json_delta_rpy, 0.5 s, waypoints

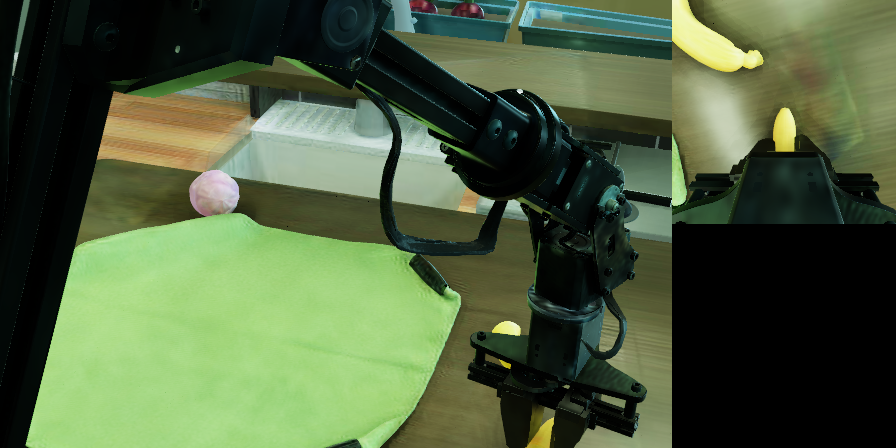R 298 -166 17, -1 0 -100, -21 -98 0, 17. Camera -151 -199 404, 82 29 -49, 34 -94 0

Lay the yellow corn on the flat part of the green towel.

{"arm": {"position": {"x": -6.8, "y": 35.1, "z": 40.5}, "rotation": {"roll": 0.0, "pitch": 0.0, "yaw": 0.1}, "grip": 0.00}}
